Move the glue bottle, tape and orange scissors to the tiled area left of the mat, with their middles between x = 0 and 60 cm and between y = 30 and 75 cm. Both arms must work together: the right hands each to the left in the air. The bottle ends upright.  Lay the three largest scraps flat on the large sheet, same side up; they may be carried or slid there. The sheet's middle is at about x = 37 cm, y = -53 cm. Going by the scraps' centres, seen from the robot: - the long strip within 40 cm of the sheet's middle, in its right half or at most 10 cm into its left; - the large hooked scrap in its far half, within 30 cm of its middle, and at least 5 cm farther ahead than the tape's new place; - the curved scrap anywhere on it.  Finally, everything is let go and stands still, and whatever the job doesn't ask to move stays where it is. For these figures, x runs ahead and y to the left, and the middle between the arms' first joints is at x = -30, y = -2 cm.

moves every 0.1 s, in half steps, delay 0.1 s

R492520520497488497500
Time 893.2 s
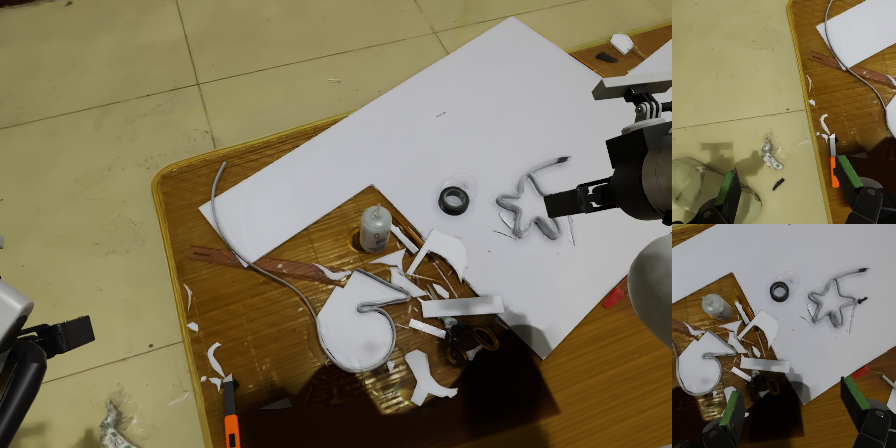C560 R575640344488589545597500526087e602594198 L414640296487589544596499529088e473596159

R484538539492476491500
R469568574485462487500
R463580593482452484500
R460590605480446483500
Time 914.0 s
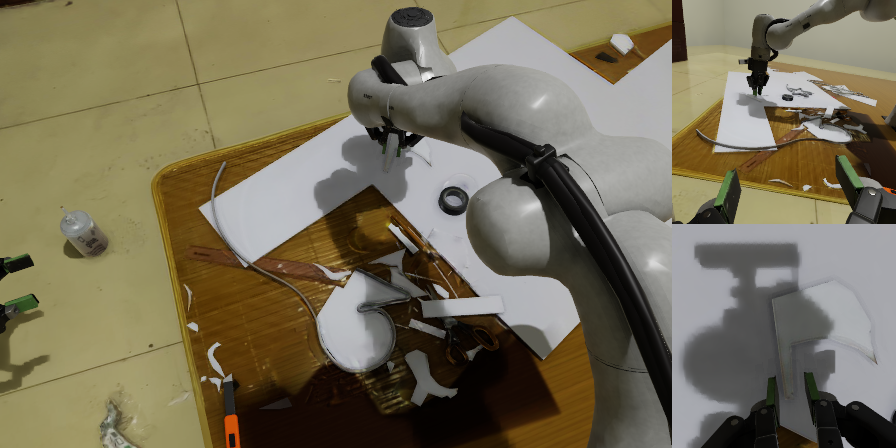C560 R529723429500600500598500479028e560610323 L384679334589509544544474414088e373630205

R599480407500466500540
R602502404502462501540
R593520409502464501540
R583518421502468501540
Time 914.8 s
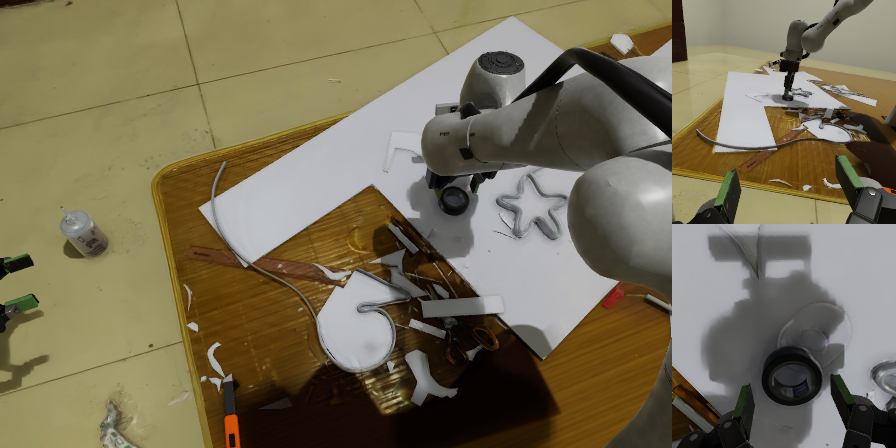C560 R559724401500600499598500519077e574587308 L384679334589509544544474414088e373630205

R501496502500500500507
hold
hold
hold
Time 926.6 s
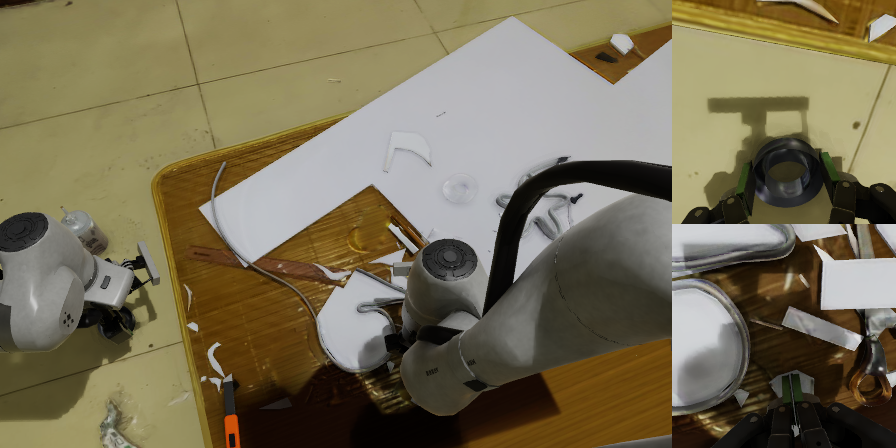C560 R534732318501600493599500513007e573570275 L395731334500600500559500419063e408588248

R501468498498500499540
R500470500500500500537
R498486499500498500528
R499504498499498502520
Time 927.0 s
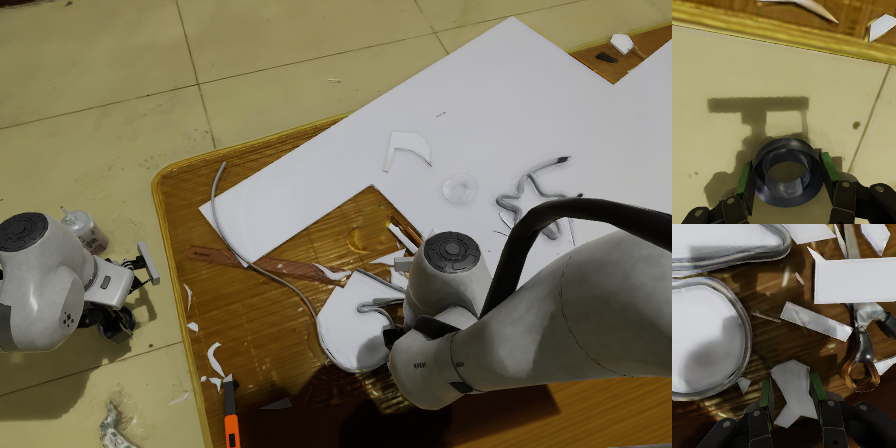C560 R534727317502600492599499513041e572569267 L395731334500600500559500419063e408588248

R499502504499500502511
R499498504
hold
hold
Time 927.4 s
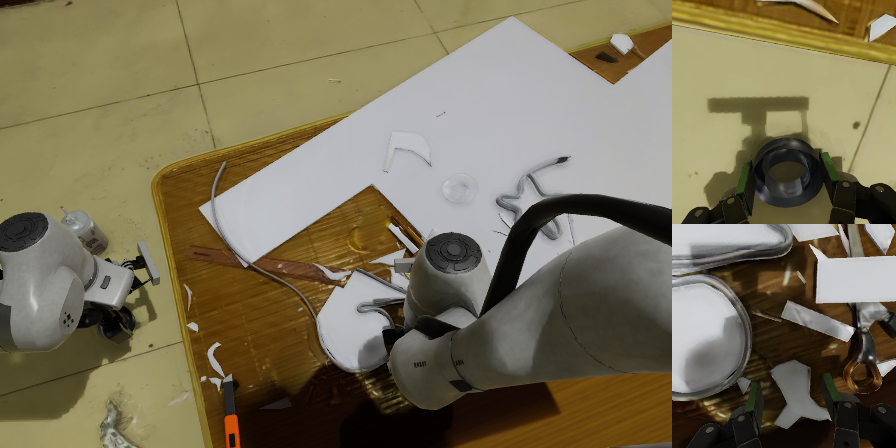C560 R534728317501600492599500513057e572569268 L395731334500600500559500419063e408588248

hold
R500506500500500500495
R498512499500502500495
R498516499
R498516501
R499514502
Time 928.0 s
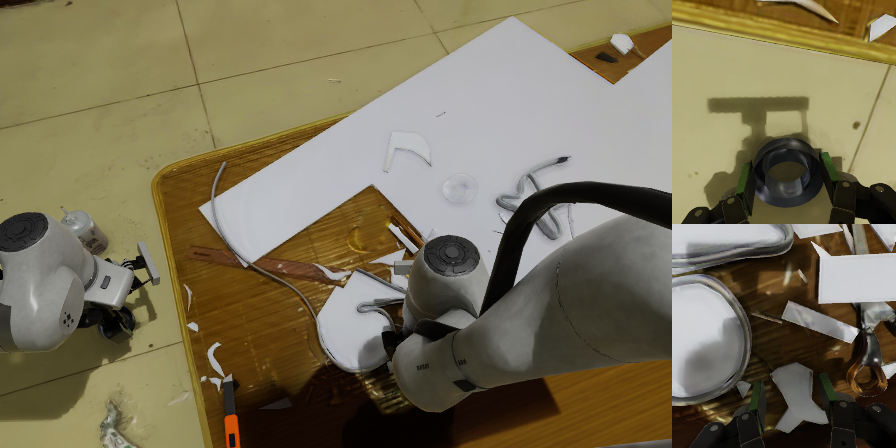C560 R534730317501600492599500512052e573570272 L395731334500600500559500419063e408588248

R498512501
R498510501
R498508501
R499506502
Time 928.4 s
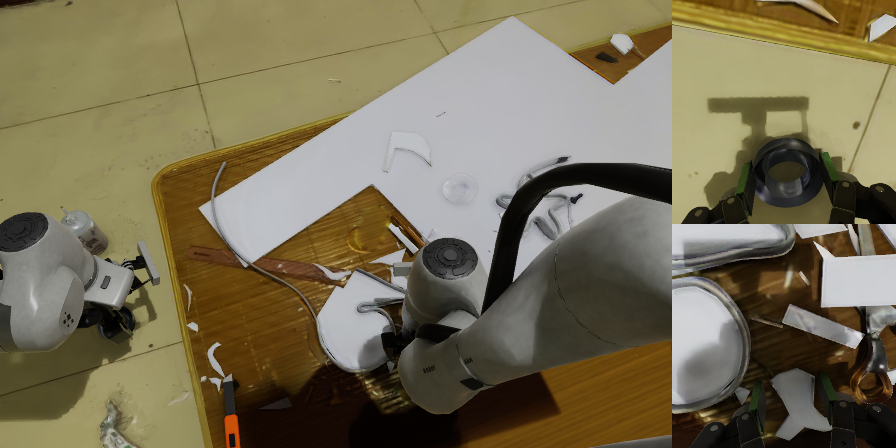C560 R534732317501600492599500512052e573571275 L395731334500600500559500419063e408588248

R498506499
R498504499
R498506499
R498506501
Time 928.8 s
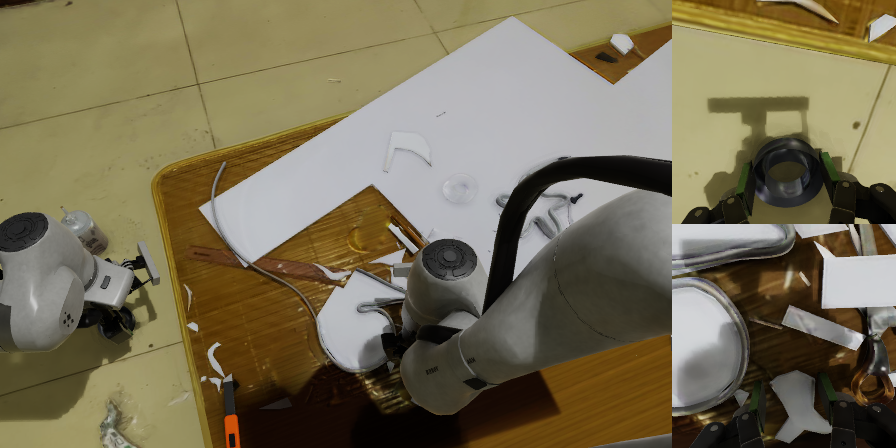C560 R534732317501600492599500512052e573571277 L395731334500600500559500419063e408588248

R498506501
R498504499
R498504499
R498506499
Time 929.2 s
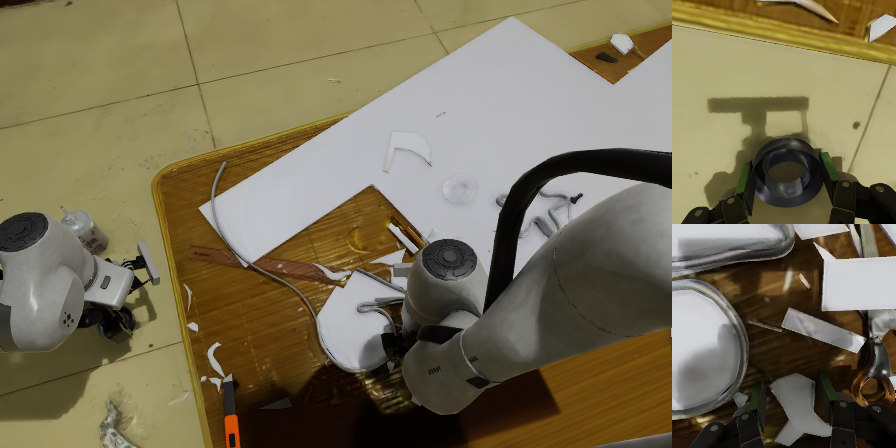C560 R534733317501600492599500512052e573571278 L395731334500600500559500419063e408588248

R498506499
R500500500
hold
hold
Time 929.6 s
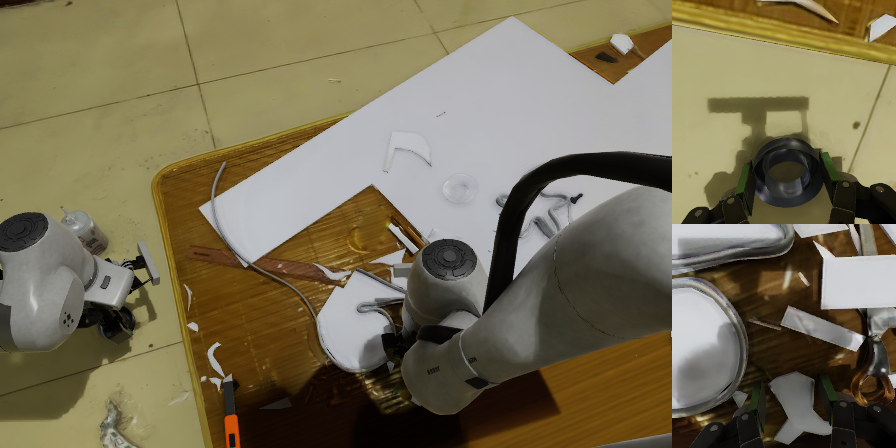C560 R534732317501600492599500513052e573571277 L395731334500600500559500419063e408588248

R499506502
R499506502
R498504501
R498502499
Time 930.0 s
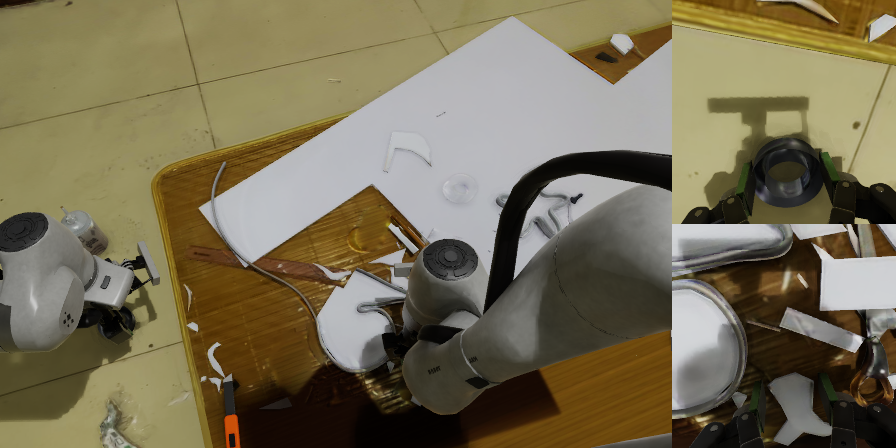C560 R534733317501600492599500512052e573571278 L395731334500600500559500419063e408588248

hold
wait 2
R498502499
R500504500
R500504500500500500460
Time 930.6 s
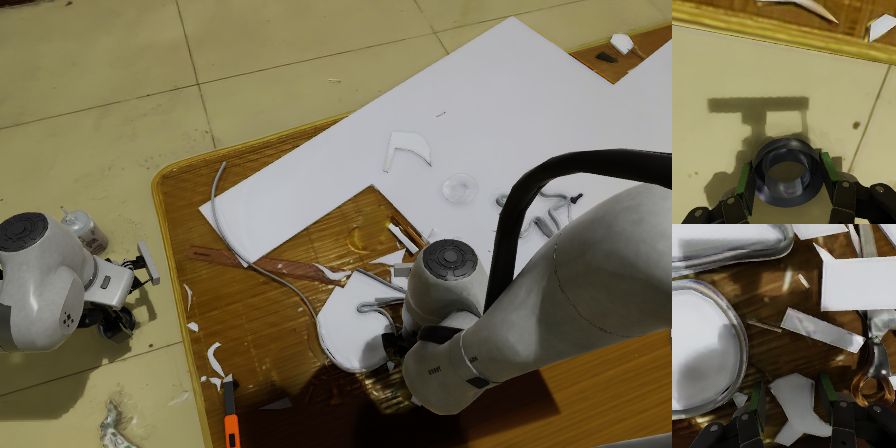C560 R534733317501600492599500512052e573571278 L395731334500600500559500419063e408588248

R500504500500500500460
R500500500
R500500500500500500508
R499500502500500500508
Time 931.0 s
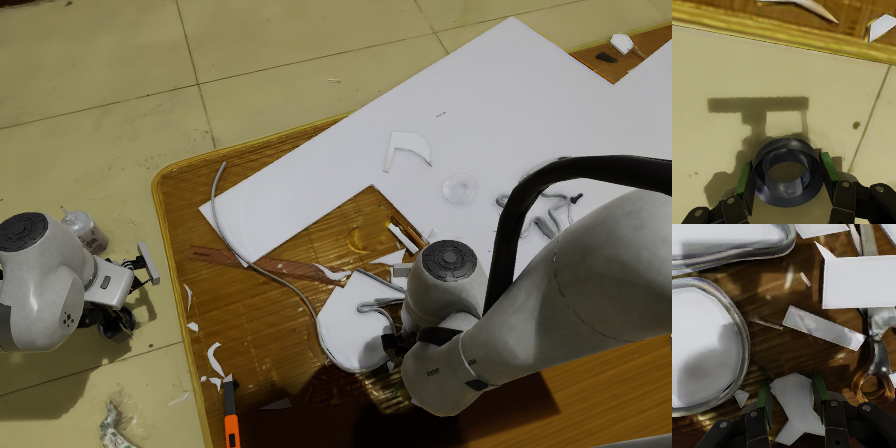C560 R534732317501600492599500513041e573571277 L395731334500600500559500419063e408588248

R500498500500500500508
hold
hold
hold
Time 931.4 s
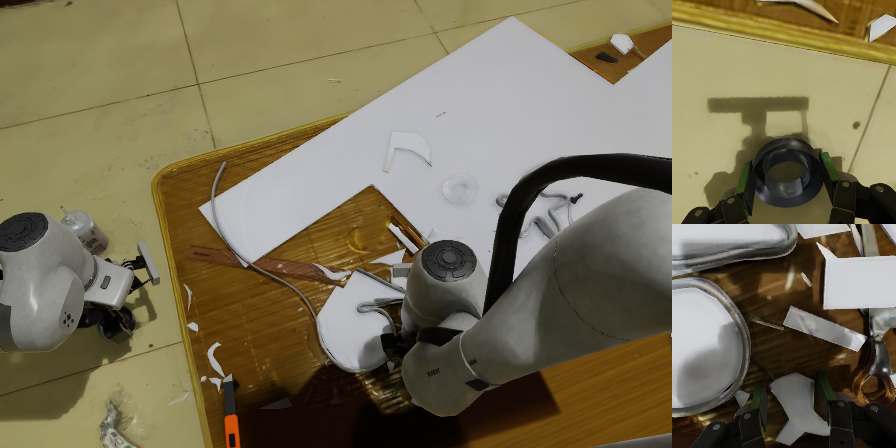C560 R533733317501600492599500513049e573571277 L395731334500600500559500419063e408588248

R500500500500500500495
R500500500500500500495
hold
hold
hold
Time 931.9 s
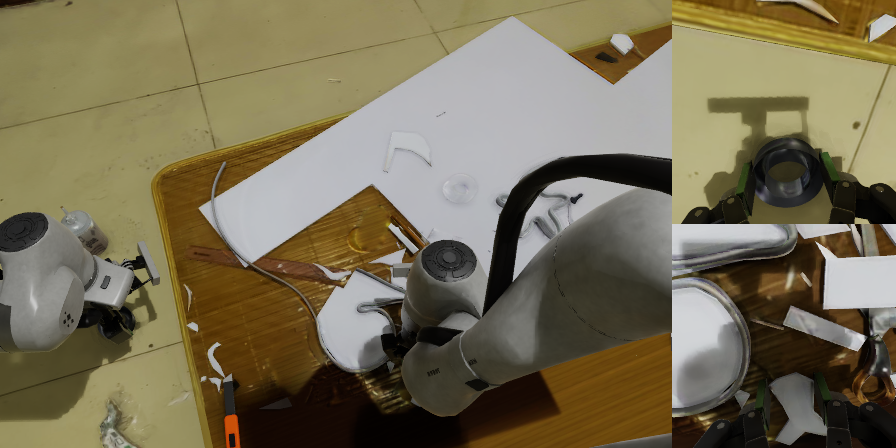C560 R533732317501600492599500513044e573571277 L395731334500600500559500419063e408588248

hold
hold
hold
hold
hold
R500500500500500500491
R500500500500500500491
R500500500500500500493
R500500500500500500495
R500500500500500500495
R500500500500500500495
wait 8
R500474500500498500460 L500500500500500500525
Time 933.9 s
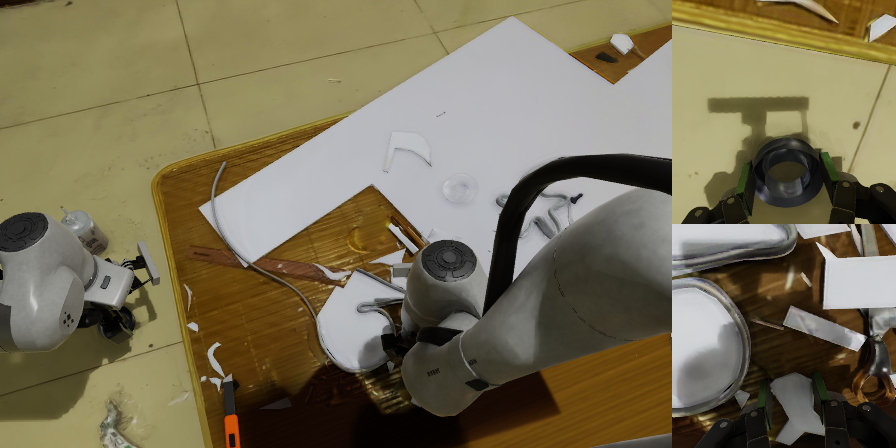C560 R533732317501600492599500513041e573571275 L395731334500600500559500419063e408588248

R501450502 L500498500500500500525
R514418517502484501490 L500472500500500500525
R524406530504468501490 L500448500500500500519
R545440558503448503490 L507414498502498480477
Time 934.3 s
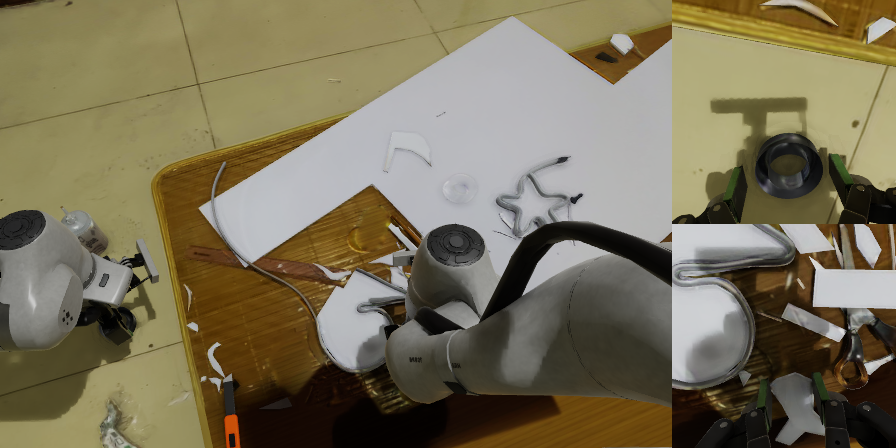C560 R535721320501600494598500522041e572568260 L395728334500600501559500419083e408586246

R557482574503432503490 L519400500506498460468
R567512583501430502490 L521414500511498436468
R567508583501430502490 L529432502512496426478e402550422
R569498575502428501490 L534442512516496421487e376584427
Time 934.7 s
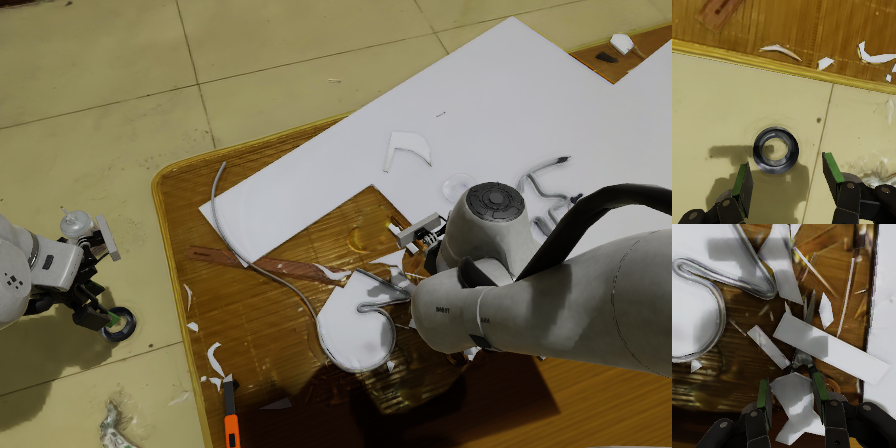C560 R547716335502600498575500566041e576568259 L399710334532595506559485421063e406584234

R573502568501428498490 L524438509515496423500
R578506566499428496490 L529436507513498424500
R578504566499428496490 L532434512514498427500
R579516562499432496490 L522436509514496427500
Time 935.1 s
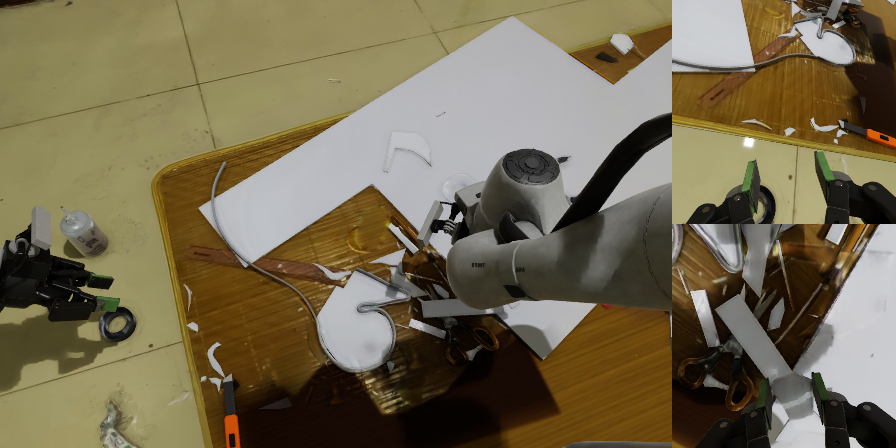C560 R563716349504600499529499596041e580569269 L406697335578561516546463419055e385603221

R577528555497436495490 L520440504514496427500
R550554536499458496490 L517448505511498436500e453614477
R527566523501480498490 L517454507510498447500e465602483
R506554508500490500490 L509466505507498464500
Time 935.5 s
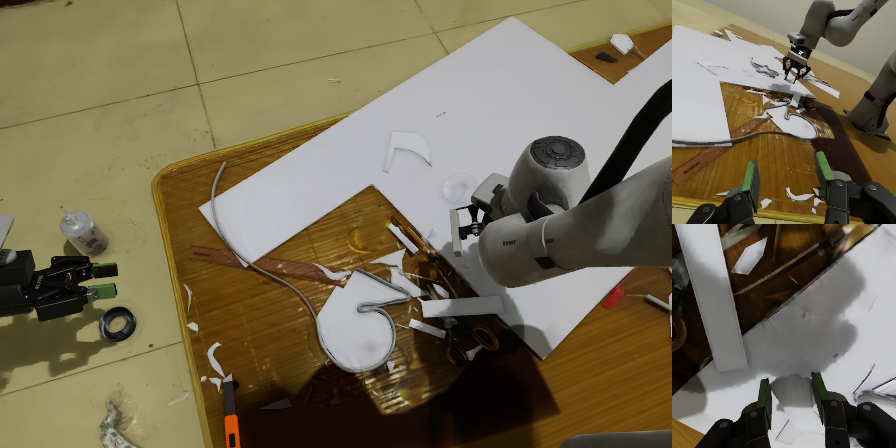C560 R576723358507600500492500600041e585571281 L411685337597514522526452416055e374624216

R504532507 L502476501503500476500
R502508507 L500488500501500490500
R500504500
hold
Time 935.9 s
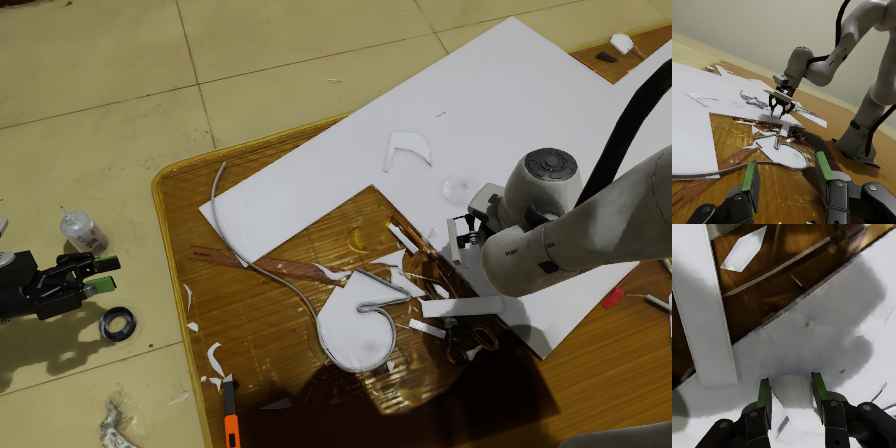C560 R577729359507600500489501599041e587574289 L412681337597498523519450415055e372632215

hold
hold
hold
R500502500501500498516
R500500500501500498516
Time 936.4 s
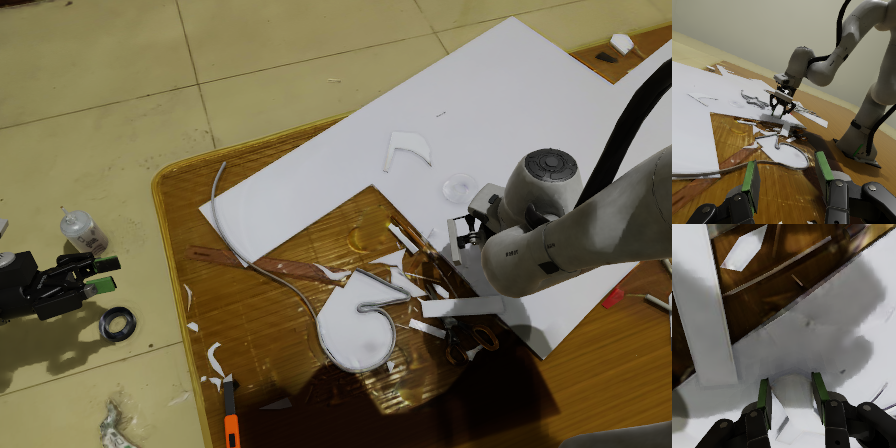C560 R577729359507600500489500599041e587574288 L412681337597498523520451415055e372632215

R494474498500500500516
R491446495499502502510
R464426460499502504500
R438428429500504508500
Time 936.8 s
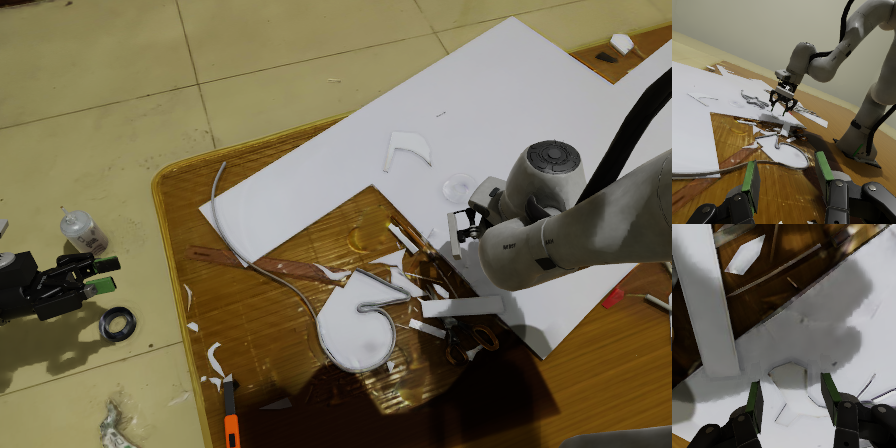C560 R575723358506600501490500599057e585572282 L412681337597498523520450415055e372633215

R428480415499504510488
R436524422499504510488
R463558455498504506491
R485554487
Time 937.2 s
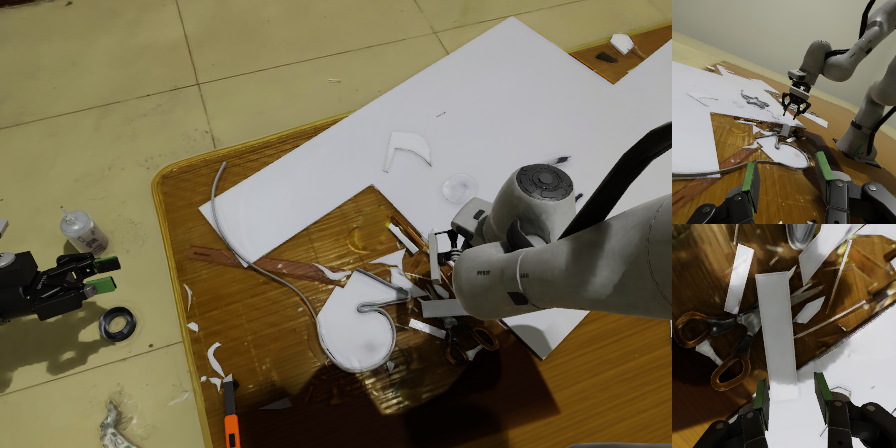C560 R562720343500600500493500600045e580568268 L412681337597498523520450415055e372633215

R499528504
R499508502
R500494500
R501496498
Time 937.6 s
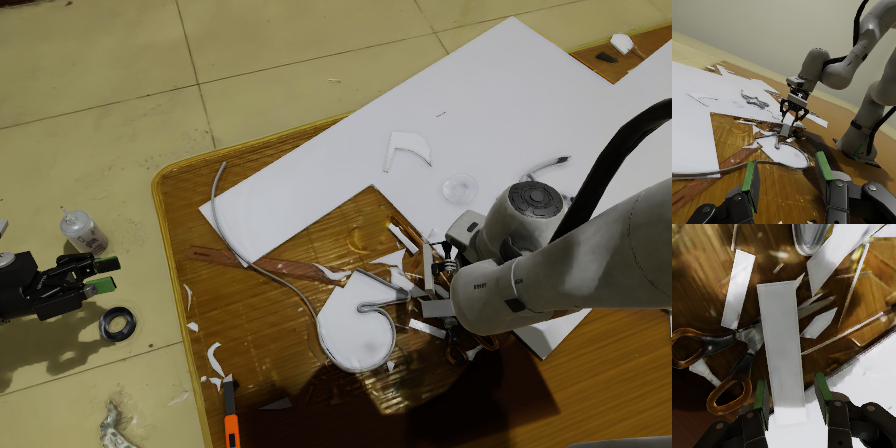C560 R561726342500600500493500600046e580570276 L412681337597498523520450415055e372633215

hold
hold
R499504498
R497510495500502500500
R499510498
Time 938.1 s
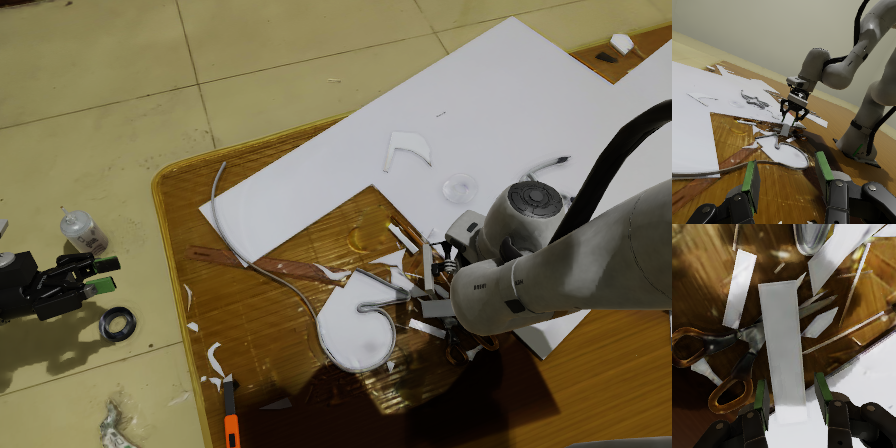C560 R561726342500600500494500600046e580570276 L412681337597498523520450415055e372633215

R498514499
R498514499
R500512500
R502512501
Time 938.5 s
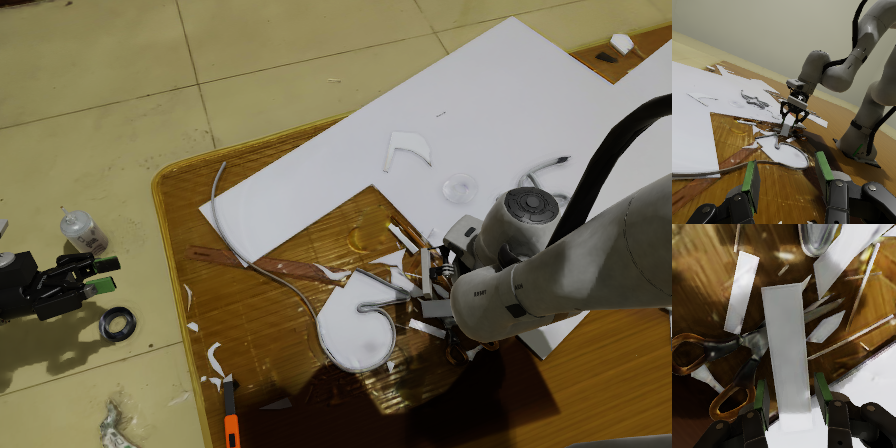C560 R560728341500600500494500600046e581570278 L412681337597498523520450415055e372633215

R501512502
R499512502
R499510502
R501510502
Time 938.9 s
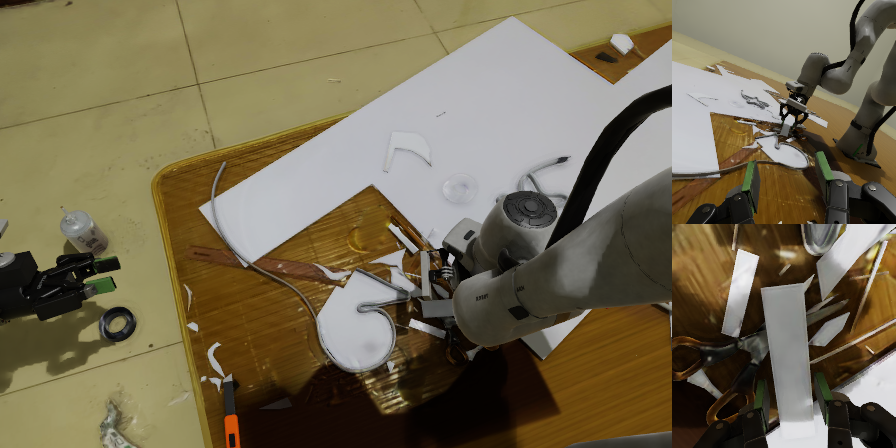C560 R561730341500600500494500600046e581571281 L412681337597498523520450415055e372633215

R501508502500500500460
R499504502500500500460
R499500504500500500460
R499500502500500500467
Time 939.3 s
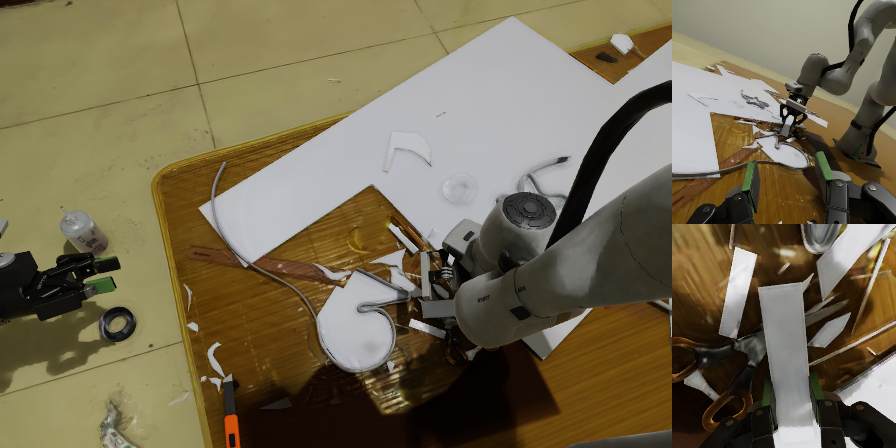C560 R561731341500600500494500600033e581572282 L412681337597498523520450415055e372633215

R500500500500500500468
R500500500500500500468
R504472501
R508444502
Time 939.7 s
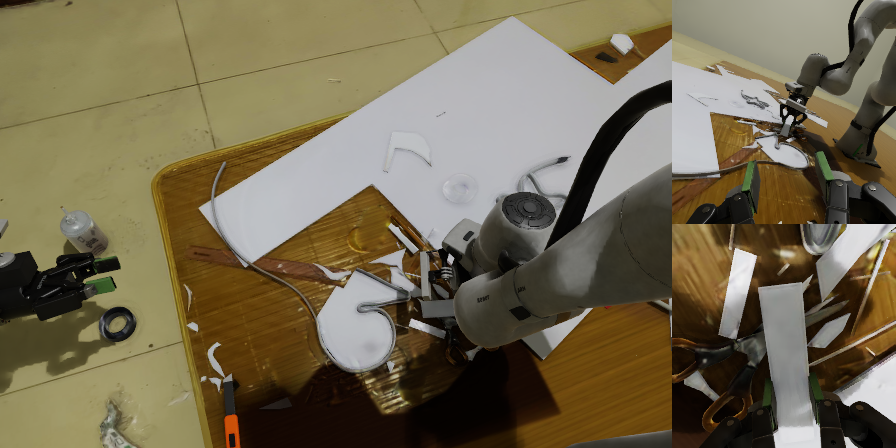C560 R561731341500600500494500600033e581571280 L412681337597498523520450415055e372633215

R545420516500492500490
R577420528500484500490
R618458544498480501490
R627490551498476501490
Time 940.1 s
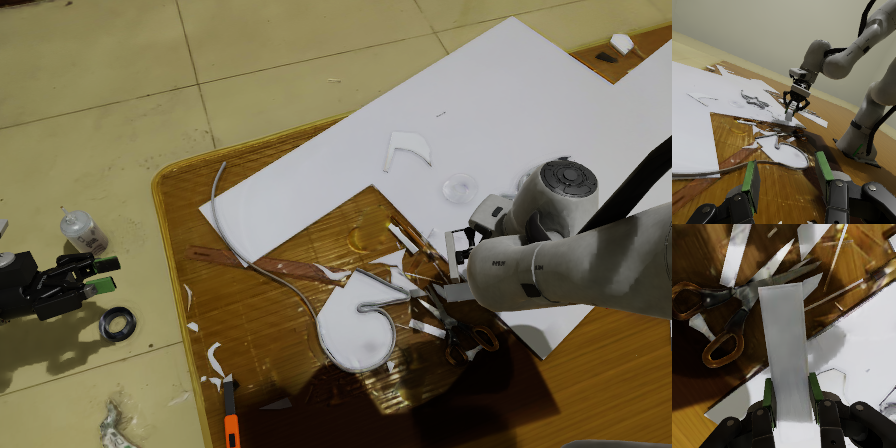C560 R572716346500600500486500599033e581568266 L412681337597498523520450415055e372633215

R634510555500476500490
R631506559500476500490
R629500558500476500490
R631502557500476500490
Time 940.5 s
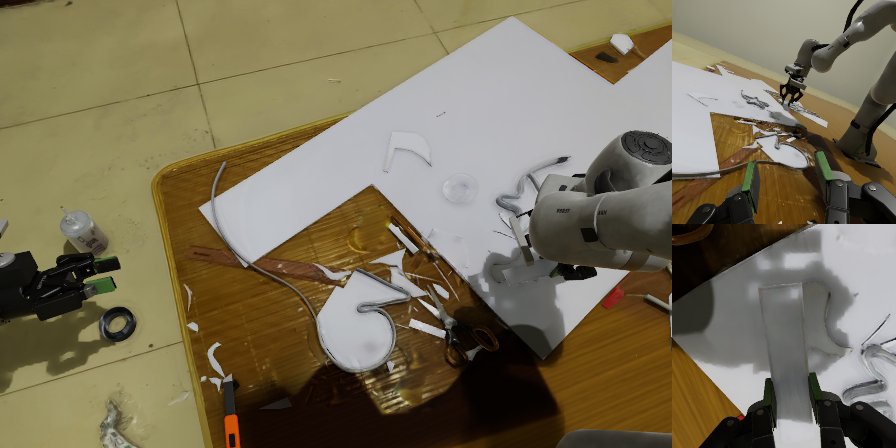C560 R600716357500600500469500595033e589569275 L412681337597498523520450415055e372633215

R628516554500476500490
R622526552498478499490
R584550540498484501490
R551568526499490502490
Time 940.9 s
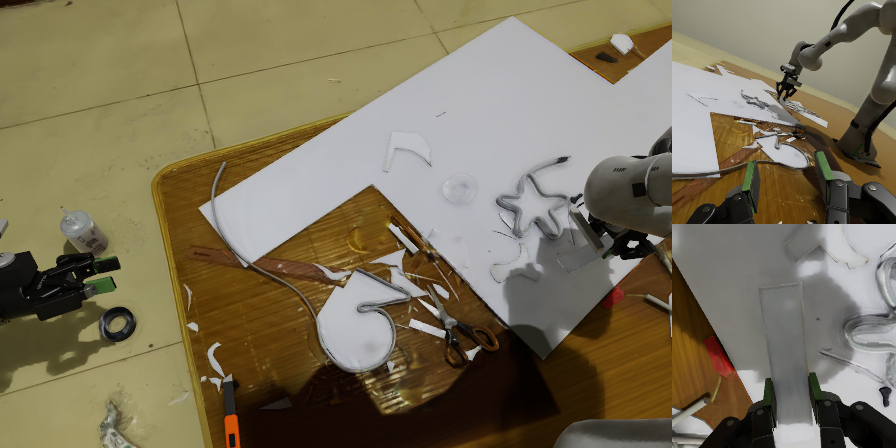C560 R627720368500600500454500589033e597574287 L412681337597498523520450415055e372633215

R514560510
R505536506
R499510504
R499502504
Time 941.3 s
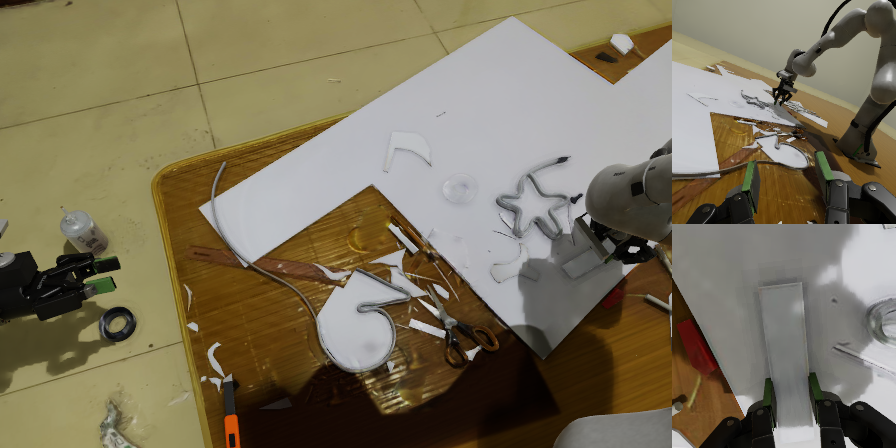C560 R631730370500600500451500587033e602580296 L412681337597498523520450415055e372633215

R499502504
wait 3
R499502502500500500516
R500500500500500500516
R497476497500502500516
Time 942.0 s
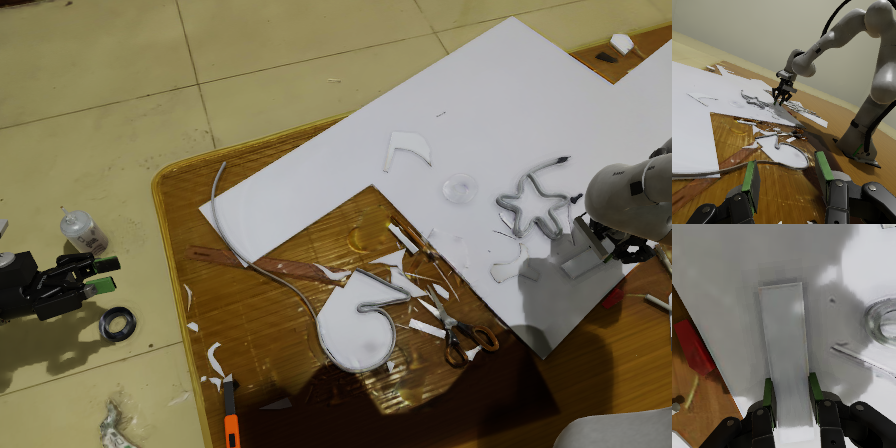C560 R631730370500600500451500587036e602579296 L412681337597498523520450415055e372633215

R494452494501506498509
R461430471499526498500
R432428450497544495500
R409456435497556491472
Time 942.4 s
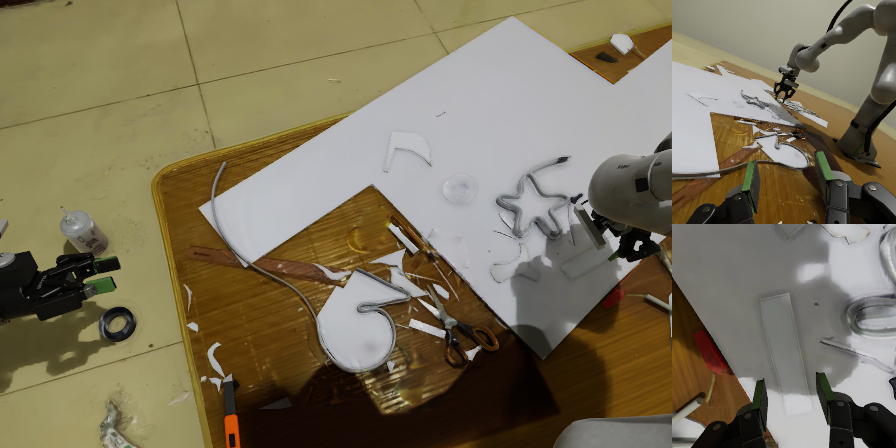C560 R626720367500600500464500593048e598575288 L412681337597498523520450415055e372633215

R444484456498536493472
R443500453498538493475
R467500471499532496484
R429494451498540493493
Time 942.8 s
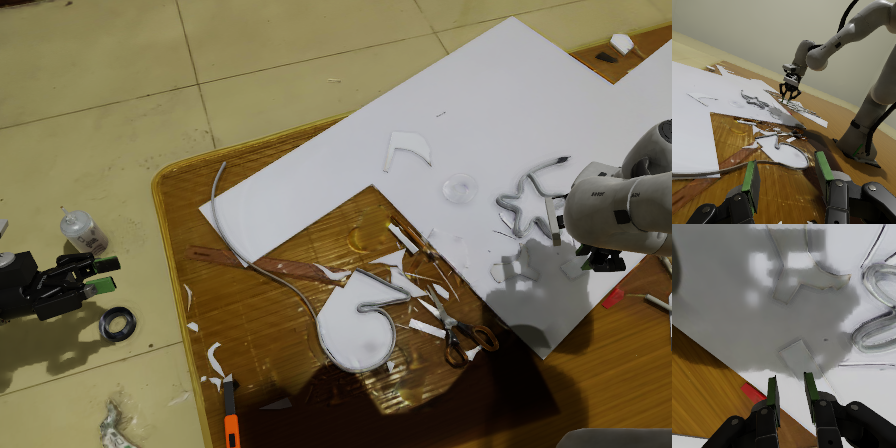C560 R612716358504600497495503600023e591570277 L412681337597498523520450415055e372633215

R414494438499564491500
R388496420497570489500
R387492419499572489500
R394496422499574489500
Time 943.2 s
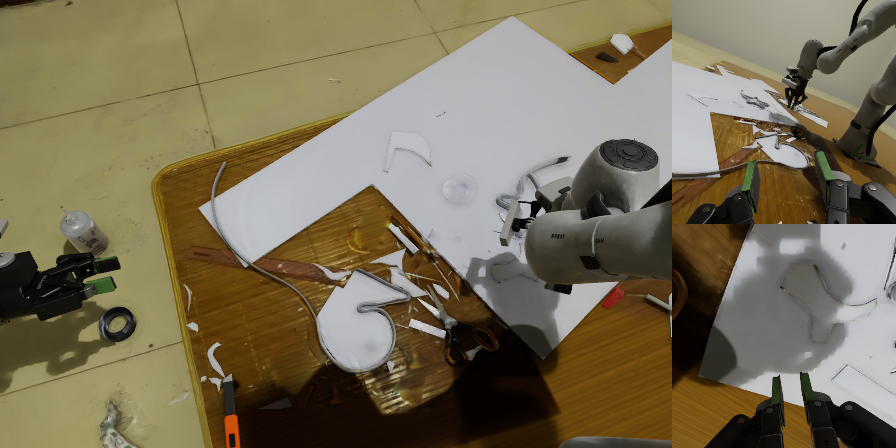C560 R593716345508599493540503592020e586568267 L412681337597498523520450415055e372633215

R393498426497572491500
R410518437496558493500
R428536449498548493500
R461550471501530496500
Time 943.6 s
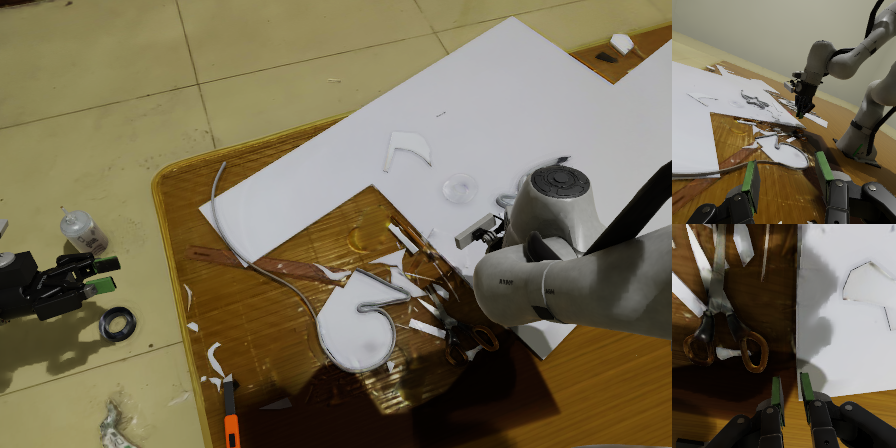C560 R573717331509599487578501562020e581567260 L412681337597498523520450415055e372633215

R481550488501510498500
R500526500
R502506501
R501494502
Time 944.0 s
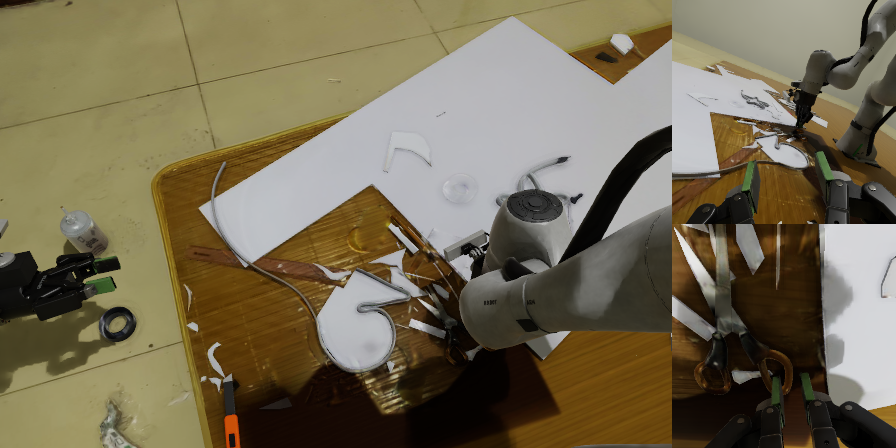C560 R569725328509599486584500555020e580568268 L412681337597498523520450415055e372633215

R503498497
hold
hold
hold
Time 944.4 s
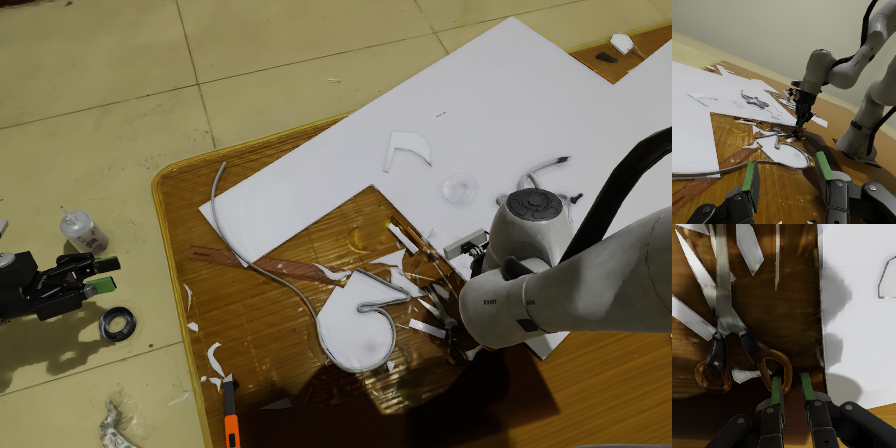C560 R569725328509599486584500555020e580568268 L412681337597498523520450415055e372633215

hold
R500504500500502500500
R500510500500506500500
R499512502
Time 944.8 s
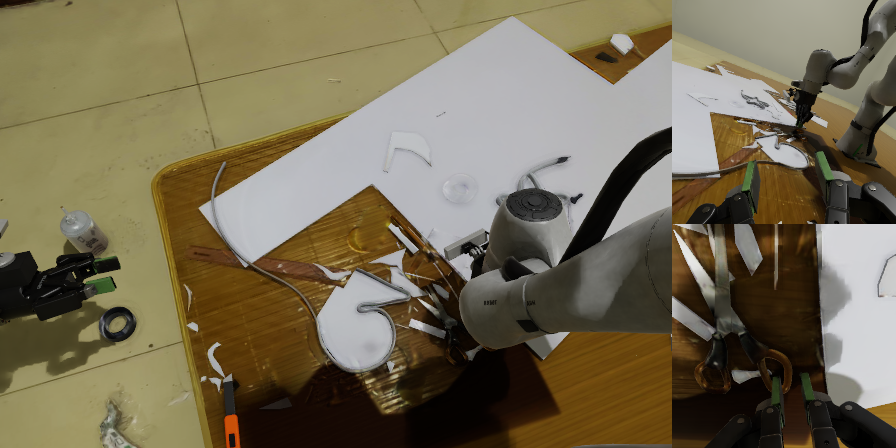C560 R569725328509599486584500554020e580568268 L412681337597498523520450415055e372633215

R499516502
R499514502
R499514502
R499512502
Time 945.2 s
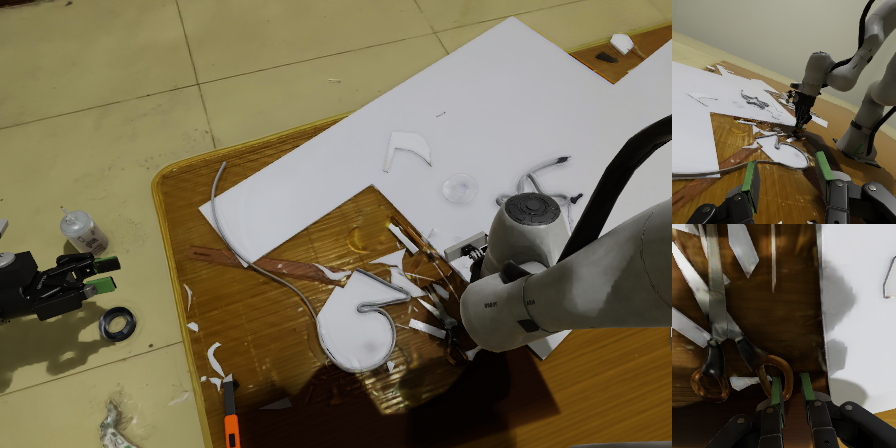C560 R569728328509599486585500553020e580569271 L412681337597498523520450415055e372633215

R499510502
R499510502
R499510502
R499510502
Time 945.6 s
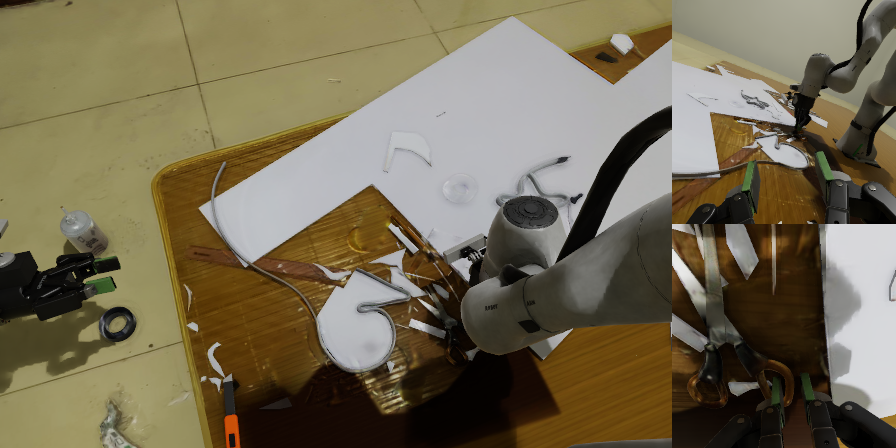C560 R569729328509599486585500553020e581569274 L412681337597498523520450415055e372633215

R499508502
R501506502
R501504502
R499504502
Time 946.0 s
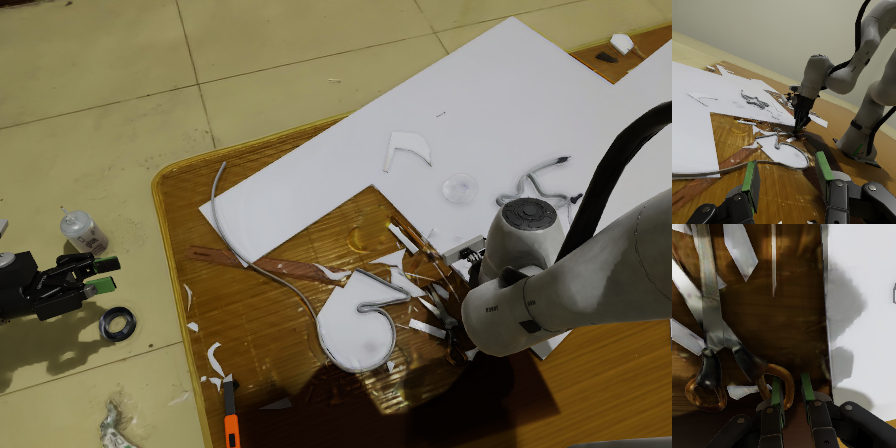C560 R569730328509599486585500553020e581570275 L412681337597498523520450415055e372633215

R499504502500500500480
R499502502500500500480
R499502502500500500483
R499500502500500500490
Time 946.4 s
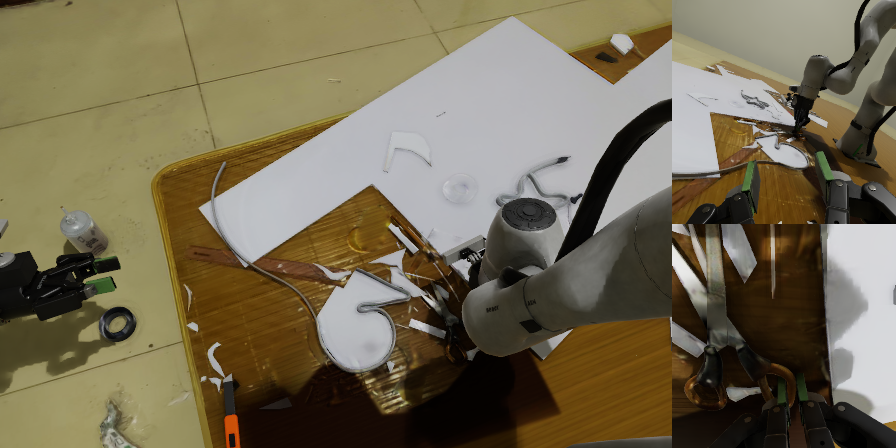C560 R569731328509599486585500553010e581570276 L412681337597498523520450415055e372633215

R500500500500500500490
R500500500500500500490
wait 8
R500472500
R500444500
R499424498
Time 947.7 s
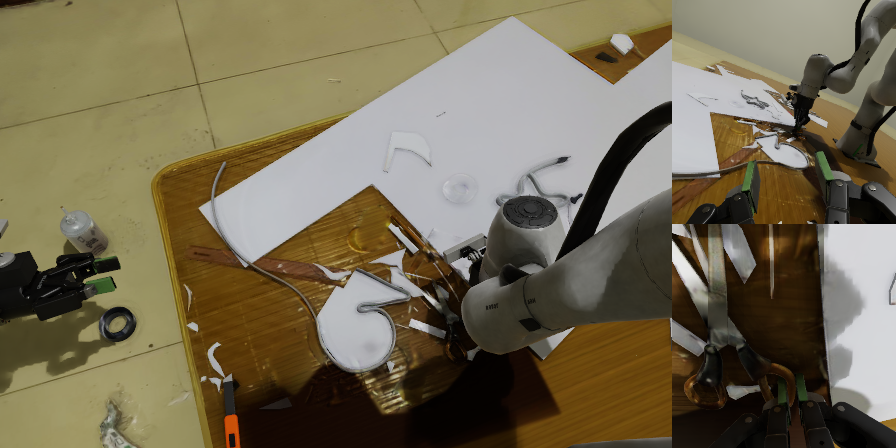C560 R569728329509599486585500552010e581569273 L412681337597498523520450415055e372633215

R498430493
R499466496
R501490498
R498504499
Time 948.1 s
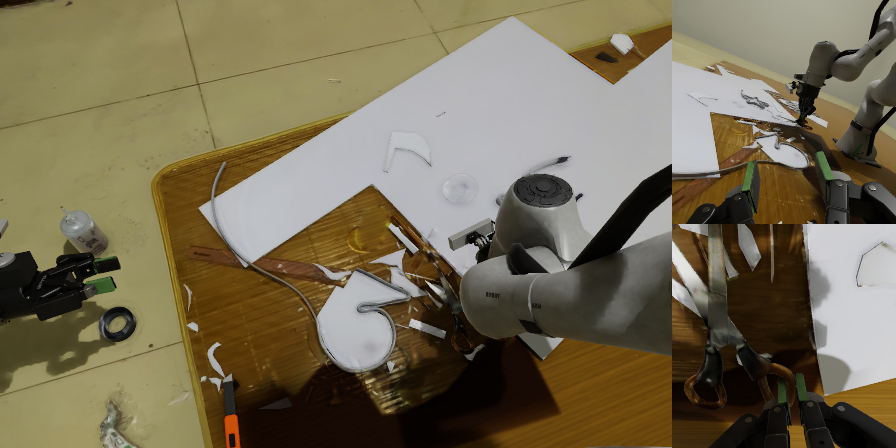C560 R569717328510599486585499553010e580567257 L412681337597498523520450415055e372633215

hold
hold
hold
hold
R480482504501498511490 L515496507
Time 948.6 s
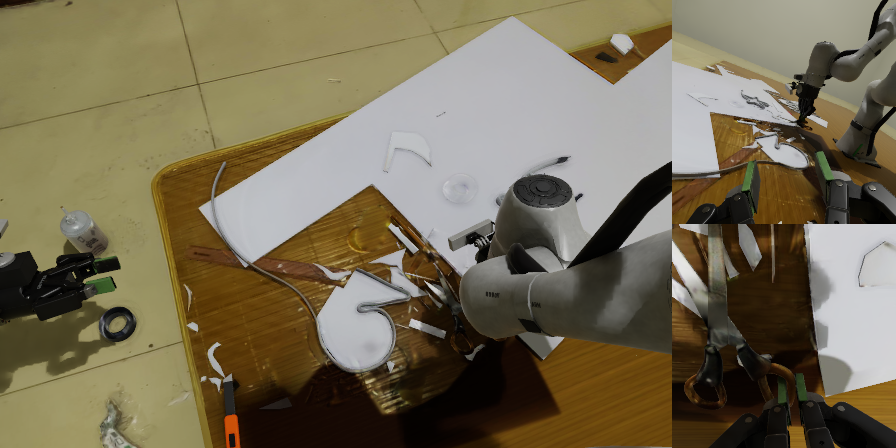C560 R569717328509599486585499553010e580567257 L412681337597498523520450415055e372633215

R459464511500496521490 L529492513498502499500
R413458519502492542490 L556486523498504501500
R379464526501488557490 L567482529
R361474531502488568490 L581478535498502501500
